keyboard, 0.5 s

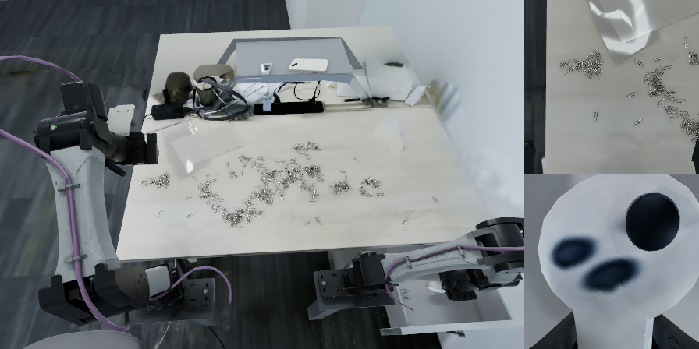R 601 980 166, 12 99 3, 9 2 -100, 37. L -301 546 391, -2 87 49, 100 -1 5, 90. Camera 867, 0 85 52, 100 0 0

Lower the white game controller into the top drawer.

R> a9 f23 s1 j1 x18
